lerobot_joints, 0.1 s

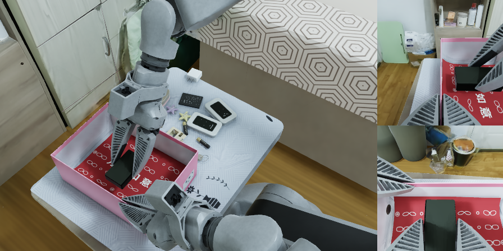R joints 24 2 -127 -50 75 -17 46, 563 178 106, -2 51 -86, 100 6 1, 50. L joints 100 11 -1 -144 -23 54 21, 497 249 101, 85 6 -52, 7 -100 0, 4. Camera 191 442 787, 37 -50 -78, -80 -60 0
{"right_j1.pos": 24.0, "right_j2.pos": 2.2, "right_j3.pos": -126.8, "right_j4.pos": -49.6, "right_j5.pos": 75.5, "right_j6.pos": -17.3, "right_j7.pos": 46.1, "right_grip.pos": 42, "left_j1.pos": 100.2, "left_j2.pos": 10.9, "left_j3.pos": -0.9, "left_j4.pos": -144.5, "left_j5.pos": -22.6, "left_j6.pos": 54.0, "left_j7.pos": 20.8, "left_grip.pos": 3}

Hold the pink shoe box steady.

{"right_j1.pos": 20.5, "right_j2.pos": 4.0, "right_j3.pos": -127.6, "right_j4.pos": -45.5, "right_j5.pos": 74.2, "right_j6.pos": -15.7, "right_j7.pos": 46.9, "right_grip.pos": 8, "left_j1.pos": 100.2, "left_j2.pos": 10.9, "left_j3.pos": -0.9, "left_j4.pos": -144.5, "left_j5.pos": -22.6, "left_j6.pos": 54.0, "left_j7.pos": 20.8, "left_grip.pos": 0}
